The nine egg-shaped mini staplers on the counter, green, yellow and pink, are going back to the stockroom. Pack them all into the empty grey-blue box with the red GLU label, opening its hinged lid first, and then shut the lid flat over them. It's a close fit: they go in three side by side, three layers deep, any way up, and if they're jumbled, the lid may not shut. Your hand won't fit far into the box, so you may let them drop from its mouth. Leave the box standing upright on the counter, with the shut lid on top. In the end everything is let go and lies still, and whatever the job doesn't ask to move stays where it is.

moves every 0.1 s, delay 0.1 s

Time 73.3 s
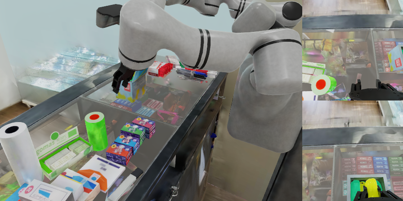C530 R479589460464591521550500587025e553525468 L476580409467592519550500587041e496526345

hold
hold
hold
hold
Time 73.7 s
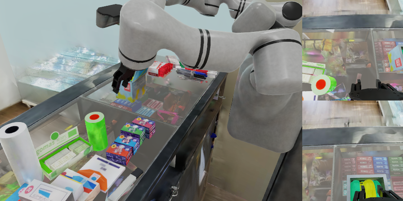C530 R479589460464591521550500587032e554525469 L476580409467592519550500587041e496526345

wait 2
R502492499
R504484499500500501500
R511472496501500503468
R519466495502500504468
R522464494503499504482
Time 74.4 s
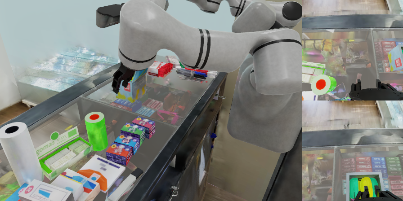C530 R483582459462590522550500587009e555522470 L476580409467592519550500587041e496526345

R522464496503500504500
R517472496502500504500
R511480498e503494503
R506490499
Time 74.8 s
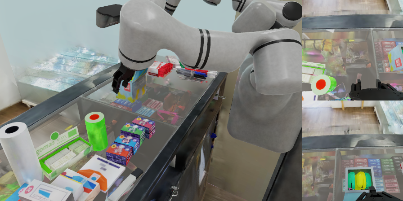C530 R491570457457587525550500587000e557517473 L476580409467592519550500587041e496526345

R502496501
hold
hold
hold
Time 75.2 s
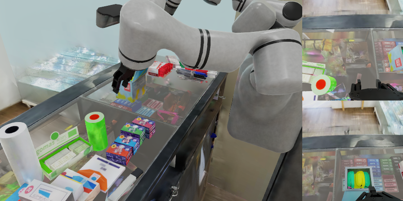C530 R492569457457587525550500587000e557516474 L476580409467592519550500587041e496526345

R508500494
R516501488501500502500
R523504483
R528506481501499501500
R519506487
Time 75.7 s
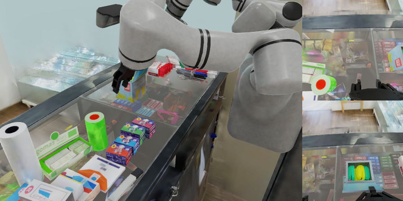C530 R499569452455585526551501586000e557517474 L476580409467592519550500587041e496526345

R507515494e502499503
R501525499e501504506
R489518506
R479508512
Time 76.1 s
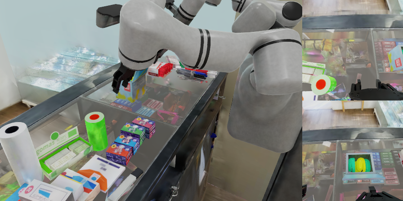C530 R501576450455585526550500587000e557517475 L476580409467592519550500587041e496526345

R473502516
R471499517
R482499510
R483505509
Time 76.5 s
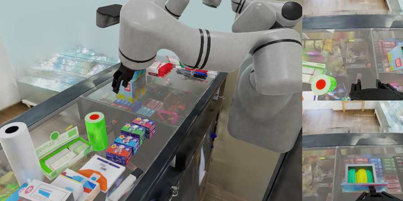C530 R491576456455585526550500587000e557519475 L476580409467592519550500587041e496526345

R475511512
R472515517
R473518516
R476520513
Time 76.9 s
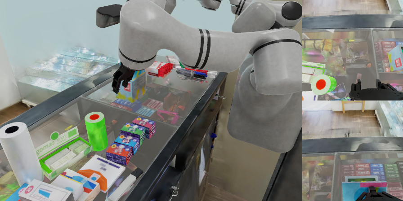C530 R481580462454585526549500587000e556522474 L476580409467592519550500587041e496526345

R479521512
R487519507
R495517503
R498514500
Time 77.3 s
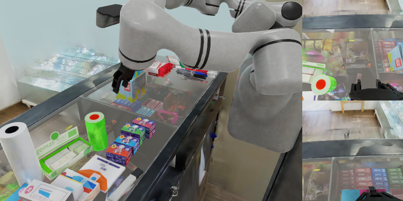C530 R474587466454585526550500587000e555526472 L476580409467592519550500587041e496526345

R498512501
R499507500
R500504500
R500503500
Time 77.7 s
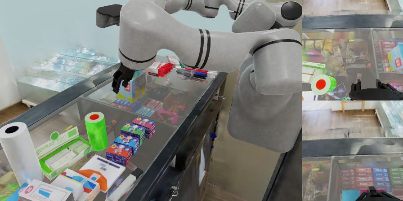C530 R473590466454585526550500587000e555527472 L476580409467592519550500587041e496526345

R501502499
R502494499
R503485499
R515477493500500501540
R529475488500500501540
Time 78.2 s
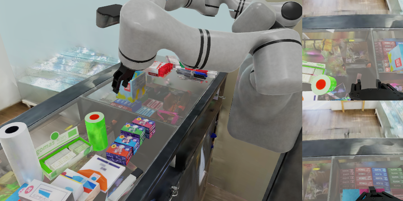C530 R475587465455585526550500587005e555526473 L476580409467592519550500587041e496526345

R529481488501499500540
R521487494501500500532e503498506
R515491494500500500519e502501504
R512494496500500500508
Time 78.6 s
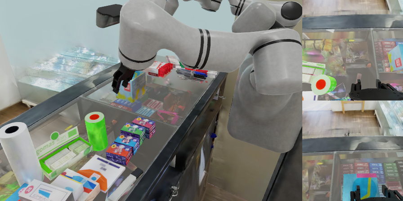C530 R485580461454585526550500587057e557522476 L476580409467592519550500587041e496526345

R510495496
R507496498
R505497499
R506497498
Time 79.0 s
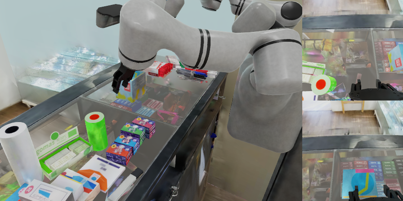C530 R488578460454585526550500587061e557522477 L476580409467592519550500587041e496526345

R506497497
R506496497
R506496497
R504497498
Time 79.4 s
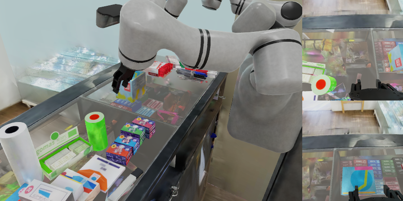C530 R491577459454585526550500587061e558521477 L476580409467592519550500587041e496526345

R502498499
hold
hold
hold
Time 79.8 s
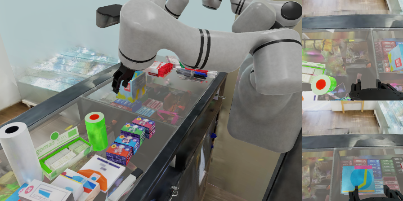C530 R492576459454585526550500587061e558521477 L476580409467592519550500587041e496526345

hold
hold
hold
hold
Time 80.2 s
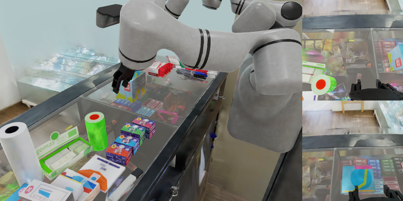C530 R492576458454585526550500587061e558521477 L476580409467592519550500587041e496526345

hold
hold
hold
hold
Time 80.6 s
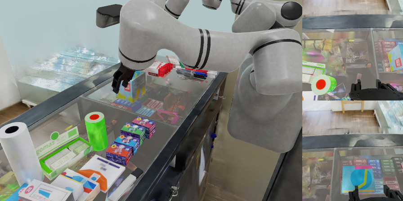C530 R492576458454585526550500587061e558521477 L476580409467592519550500587041e496526345

hold
hold
hold
hold
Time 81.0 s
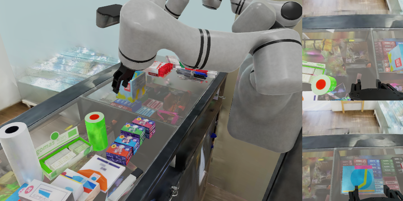C530 R492576458454585526550500587061e558521477 L476580409467592519550500587041e496526345

done
